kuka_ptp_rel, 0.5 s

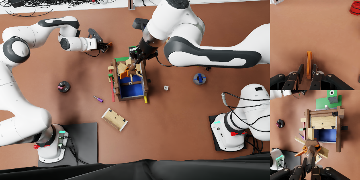R joints 89 -12 -26 -114 5 121 57, 251 -2 434, -1 34 -94, 6 -94 -34, 13. L joints -162 -61 142 -93 139 189 -80, 621 195 28, 40 -59 -70, -83 -55 0, 23. Camera -165 28 1171, 35 -1 -94, -6 -100 -1

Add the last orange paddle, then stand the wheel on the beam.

R: GRIP(0.2)
L: PTP_REL {A1 -0.20, A2 -0.18, A3 0.08, A4 0.30, A5 -0.12, A6 0.08, A7 0.05}
L: GRIP(0.0)
